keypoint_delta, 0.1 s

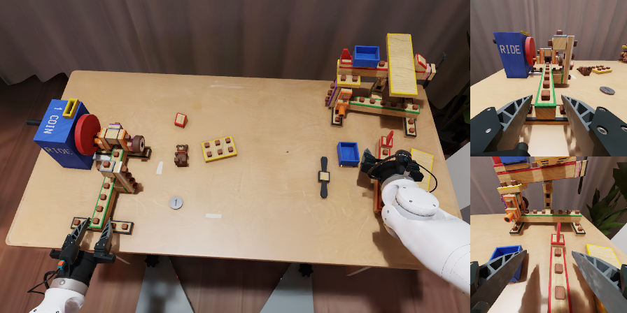R 409 766 416, 17 50 85, 98 -1 -20, 79. L -350 788 226, 7 26 96, 100 0 -7, 49. Camera 829, 0 88 47, 100 0 0

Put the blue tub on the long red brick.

R476500487482500498493500507 L500500500505500500496500501
